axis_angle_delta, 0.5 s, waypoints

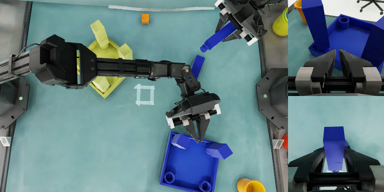R 185 -239 108, -9 25 -96, -79 -61 -9, 30. L -125 -164 55, -88 -28 -37, -29 96 -3, 5. Camera -131 7 668, 21 -1 -98, 0 -100 1

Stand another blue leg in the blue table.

right position: -2.1 3.0 6.7; rotation: -0.08 -0.61 0.79 20.4; gripper: 1.7
left position: 0.3 0.7 -2.9; rotation: 1.00 0.05 -0.07 1.7; gripper: 0.5
